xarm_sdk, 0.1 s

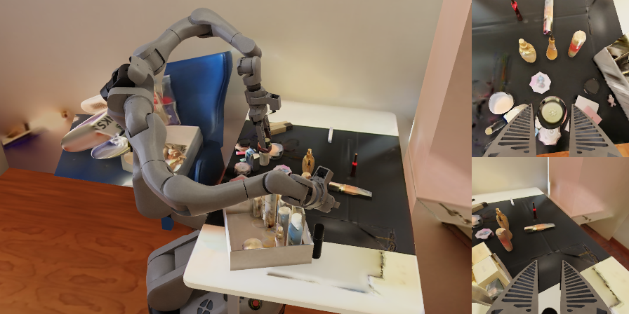R 625 -359 209, 54 54 -64, 70 -71 0, 41. L 487 85 195, 20 -11 -97, -47 -88 0, 67. Camera 123 -1543 1248, 12 82 -56, 99 -14 0
right.set_servo_cartesian([625.2, -359.3, 208.7, -179.9, -49.8, 44.7])
right.set_gripper_position(292)
left.set_servo_cartesian([486.9, 85.1, 194.5, -179.9, -13.3, -28.0])
left.set_gripper_position(477)

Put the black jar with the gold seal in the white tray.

right.set_servo_cartesian([625.2, -359.0, 208.6, -179.9, -49.9, 44.7])
right.set_gripper_position(297)
left.set_servo_cartesian([440.1, 26.7, 201.7, -180.3, -13.6, -35.5])
left.set_gripper_position(424)
